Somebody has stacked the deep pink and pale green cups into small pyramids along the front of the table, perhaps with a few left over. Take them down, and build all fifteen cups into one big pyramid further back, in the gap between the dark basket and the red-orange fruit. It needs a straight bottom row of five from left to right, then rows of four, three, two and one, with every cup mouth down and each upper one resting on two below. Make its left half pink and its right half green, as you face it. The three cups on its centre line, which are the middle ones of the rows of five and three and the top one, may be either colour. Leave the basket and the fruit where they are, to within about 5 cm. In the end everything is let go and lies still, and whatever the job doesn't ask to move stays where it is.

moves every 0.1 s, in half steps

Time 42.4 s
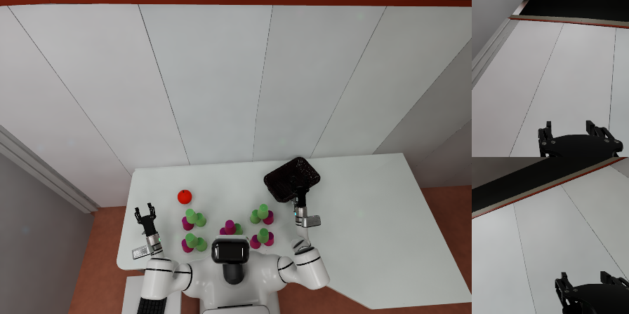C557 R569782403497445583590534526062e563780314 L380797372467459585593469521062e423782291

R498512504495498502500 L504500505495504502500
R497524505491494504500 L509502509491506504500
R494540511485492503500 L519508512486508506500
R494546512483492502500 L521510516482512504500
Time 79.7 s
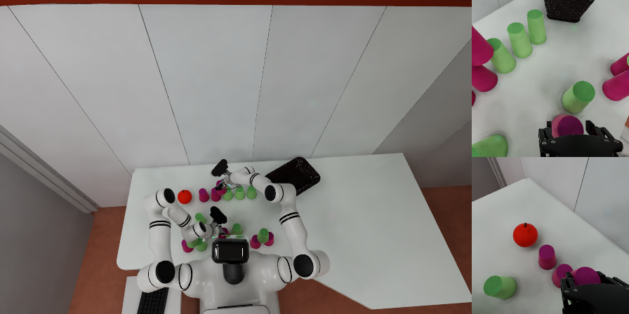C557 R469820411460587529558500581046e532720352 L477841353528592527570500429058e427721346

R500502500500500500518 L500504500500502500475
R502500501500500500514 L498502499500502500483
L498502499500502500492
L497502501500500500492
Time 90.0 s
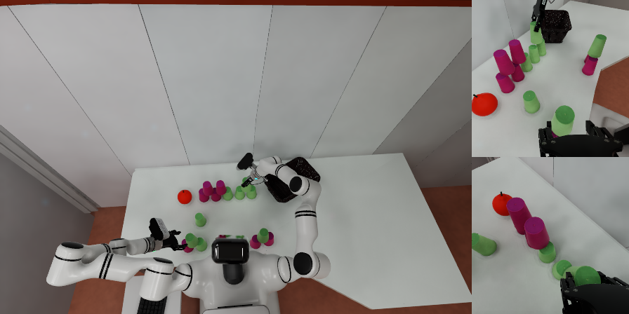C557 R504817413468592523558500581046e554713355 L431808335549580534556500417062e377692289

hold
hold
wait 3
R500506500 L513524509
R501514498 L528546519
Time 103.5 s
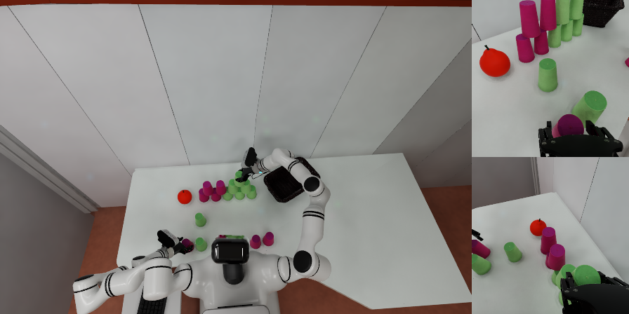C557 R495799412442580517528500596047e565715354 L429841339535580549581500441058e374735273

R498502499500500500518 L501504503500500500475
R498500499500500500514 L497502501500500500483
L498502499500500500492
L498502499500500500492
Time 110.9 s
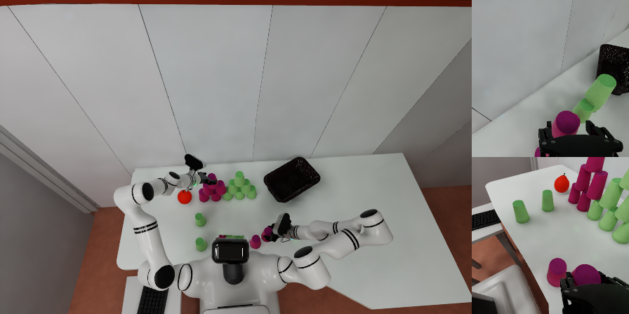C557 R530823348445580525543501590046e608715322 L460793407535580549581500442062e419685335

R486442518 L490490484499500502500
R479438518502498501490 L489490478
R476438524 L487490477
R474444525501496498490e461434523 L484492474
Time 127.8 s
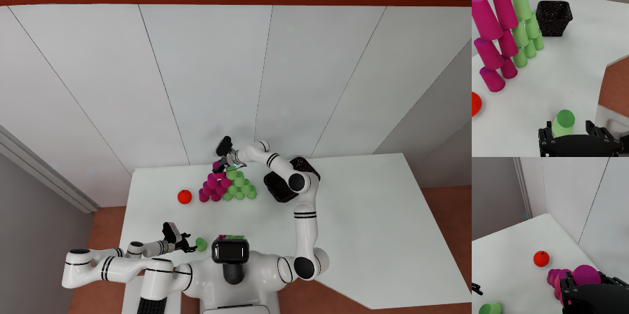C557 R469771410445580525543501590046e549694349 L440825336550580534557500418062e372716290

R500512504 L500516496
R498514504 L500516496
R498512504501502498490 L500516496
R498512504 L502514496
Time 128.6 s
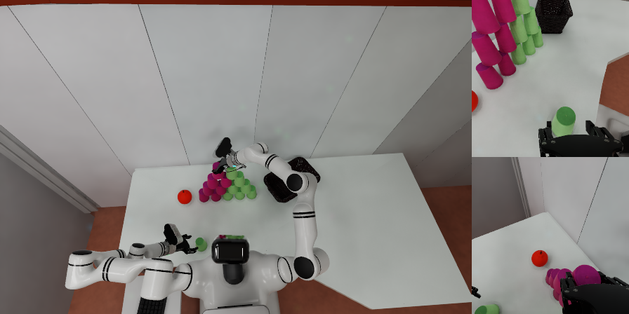C557 R469774411446580526544500590046e548696350 L440829336550580534557500418062e372720290

hold
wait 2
R502508501 L514524507
R503516499 L529546518
R502518496 L535550523
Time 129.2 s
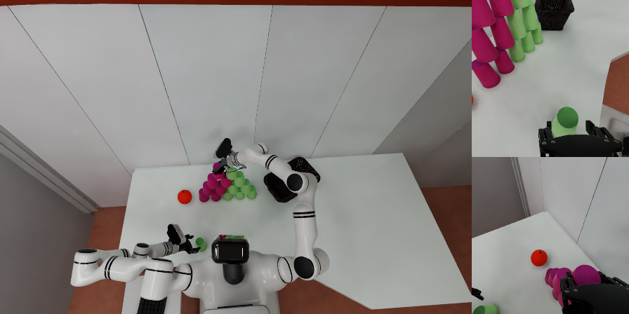C557 R469776411446580527544500590046e548697350 L443835338549580534557500418062e372726293

R499516497 L535544520
R500510500 L524532515
R501508498 L519520510
R501504498500500500517 L509510505500502500475
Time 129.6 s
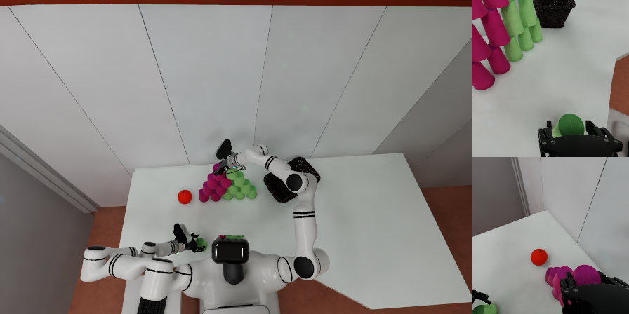C557 R469778411446580526544500590047e548697350 L447841340549580534556500417058e374734297

R499502497500500500517 L504504502500502500475
R500500500500500500514 L502500501500500500483
L502500501500500500491
L500500500501500498491
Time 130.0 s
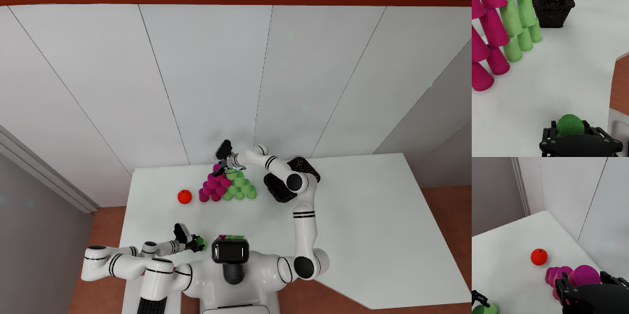C557 R469778411446580527544500590061e548697350 L447841341549580534556501417046e375734297

L500500500501500498491
hold
R503492499 L501482503
R505484498 L501466507
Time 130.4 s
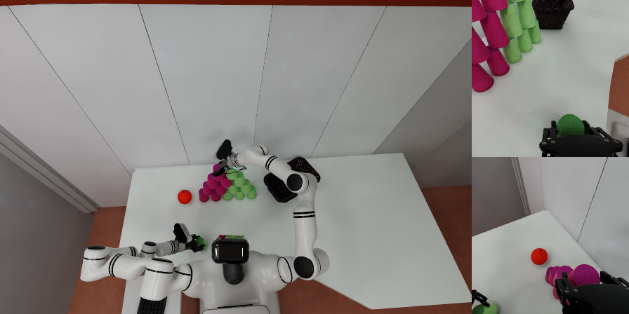C557 R469777411446580526544500590061e549697350 L448839341550580534556500417046e374732297

R509474496 L498448517
R513468493 L494438524
R512472495 L496432529
R509480496 L498432530
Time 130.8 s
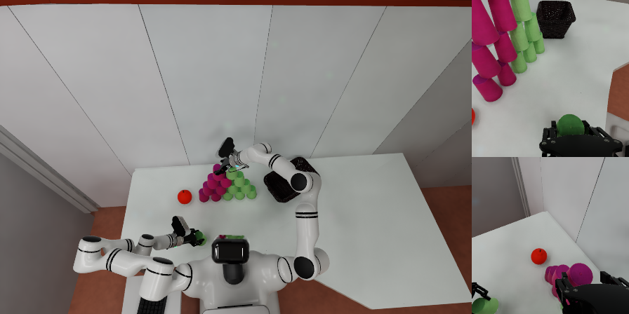C557 R472773410446580527543499590061e551694349 L447827345550580534556500417046e374720302

R505488494 L500442525
R508486493 L501442528
R510484494 L502436530
R512484495 L504436531
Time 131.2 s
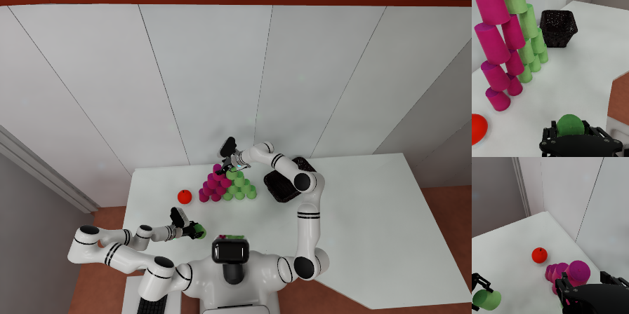C557 R474770409446580527543499590061e553692348 L448815350550580534556500417046e377707306

R512486495 L506438532
R514486491 L506434535
R513484493 L509438534
R514484494 L511438535502504501490
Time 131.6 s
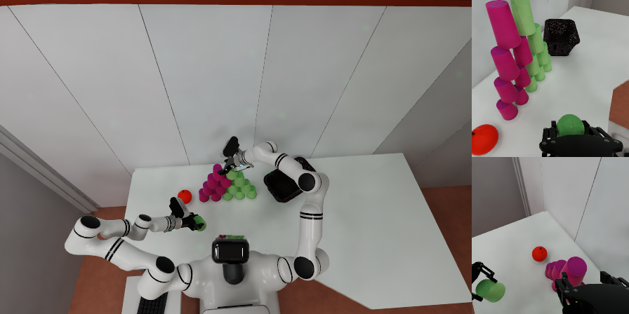C557 R477768408446580526543499590061e556689347 L449803356550580534556500417046e383694309

R514486494 L511436535
R513488493 L509440539
R515488492 L513440536
R518488491 L516438538
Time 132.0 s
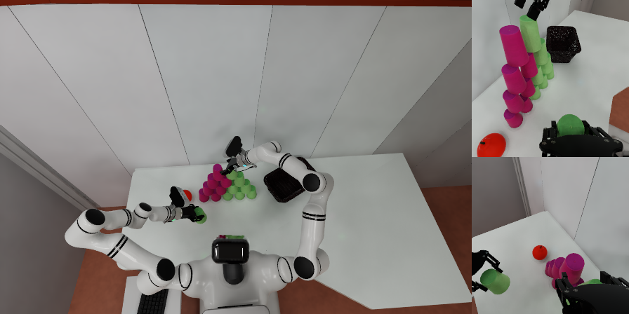C557 R480766406446580526543499590061e559688345 L451792363550580533556499417046e390683310

R516488495 L515444535
R514490494 L515446535
R518490491 L516442538
R515490492 L516448533
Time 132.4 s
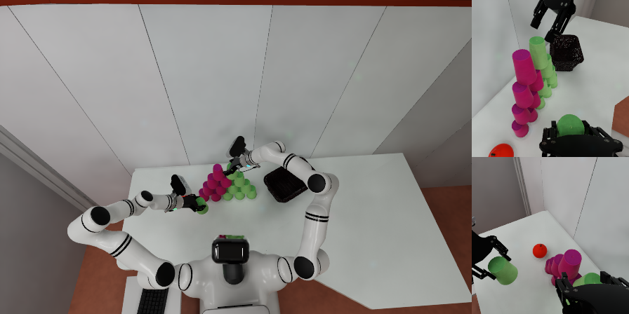C557 R484764405446580527543499590061e562686344 L454781370550580534556500417046e397675310

R517490493 L517450532
R518490491 L517446536
R516490495 L516456531
R517490493 L519460528
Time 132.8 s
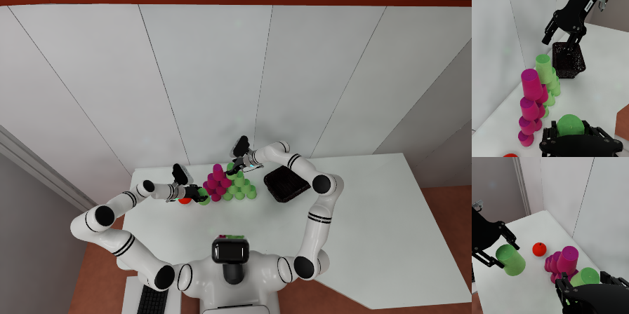C557 R487762404446580527543499590061e565684342 L457772377550580534556500417046e401672310

R519490490 L521454533
R514492494 L516464529
R516492495 L518466525
R522492489 L523458534
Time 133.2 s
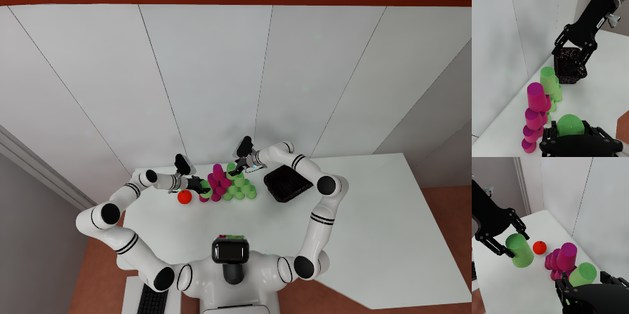C557 R490761403446580527543499590061e568683341 L459765382550580534556500417046e405670311

R517492493 L517468527
R514490494 L519474524
R519490490 L523466534
R526490489 L531456548
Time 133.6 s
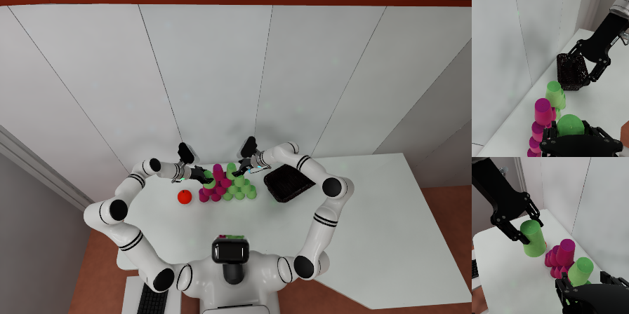C557 R494760401446580526543499590061e571682338 L463757390550580534556501417046e410670314

R527490492 L536460544
R525488491 L538464545
R526488489 L539470545
R526488489 L541480546
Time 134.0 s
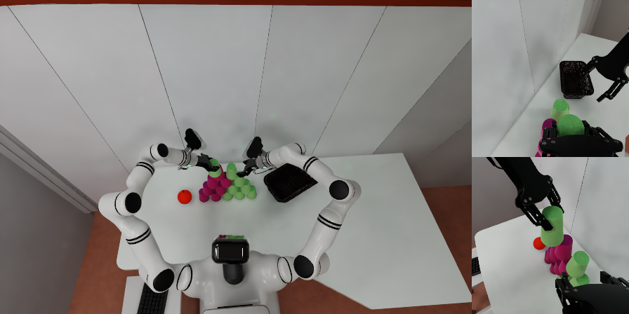C557 R500757399446580526543499590061e576681335 L471749402550579535556501417046e418672322

R523490490 L539488543
R515494492 L526498527
R513494493 L521508520498500499490
R512494495 L519512519
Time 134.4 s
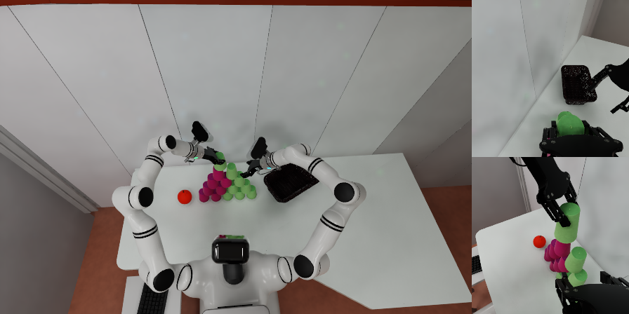C557 R503756398446580527543499590061e579680333 L477748408550579535556501417046e424675328

R512494495 L518514518
R509496496 L515512515
R505498496 L508508506
R502498496 L504510502
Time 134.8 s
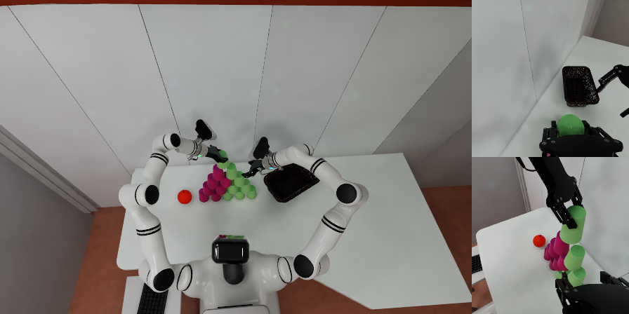C557 R505755397446580527544499590061e580680332 L479749411550579534556501417046e426678331

R502498496 L502514501
R505498496 L504516502
R505498496 L503516499
R505498496 L503514499
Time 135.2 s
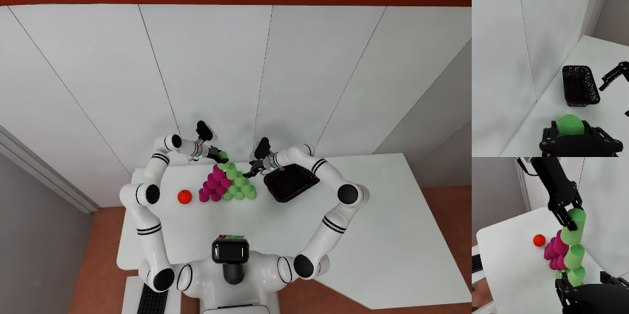C557 R506755397446580527543499590061e580680331 L480752412550579534556501417046e426679332

R504498497 L502514501
L502508501
L500504500
hold
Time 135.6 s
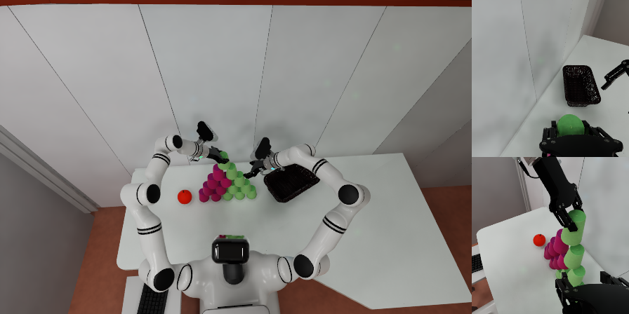C557 R506755396446580527543499590061e581680331 L480753412550579534556501417046e427680332

hold
L499502497
L499502497
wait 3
L500508500
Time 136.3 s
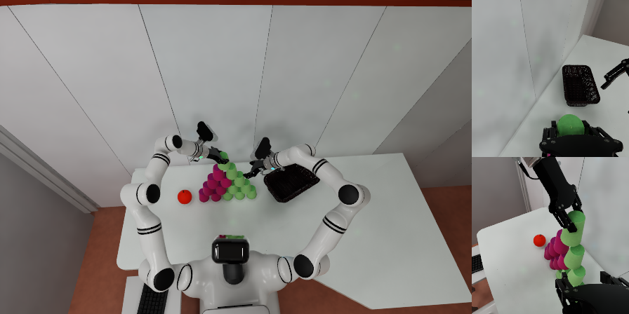C557 R506755396446580527544500590061e581680331 L480753412550579534556500417046e426680333

L500516500
L500518500
L500514500
L500508500
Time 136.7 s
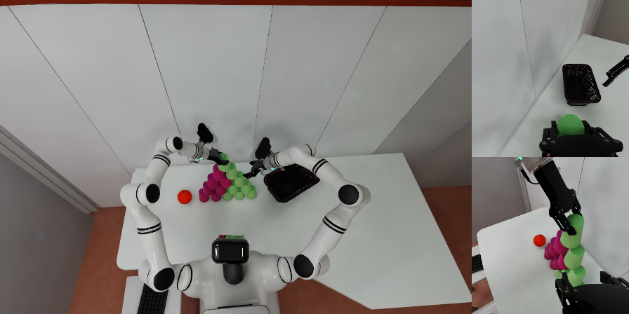C557 R506755396446580526543500590061e581680331 L480756412550579534556500417046e426680333

L500506500
L500504500500498500518
L501504498499498502518
L500500500500500500514
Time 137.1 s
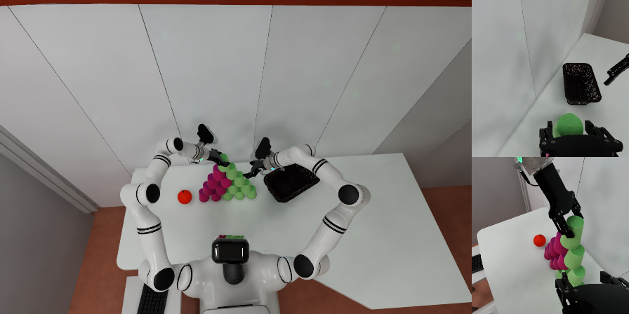C557 R506755396446580526543500590061e581680331 L480757412550580534556500417060e426680333

hold
hold
hold
hold
L498492499
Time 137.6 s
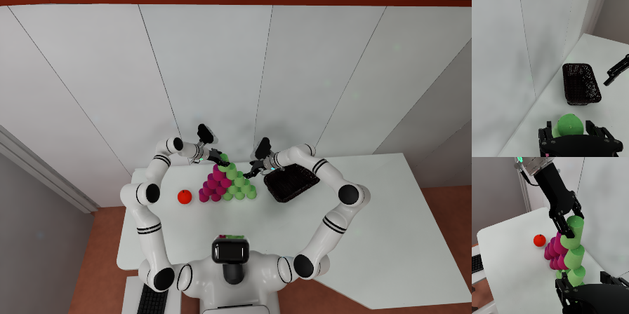C557 R506755396446580526543500590061e581680331 L480757412550580534556500417062e426681333

L496484498
L491472495
L488466494
L476448485
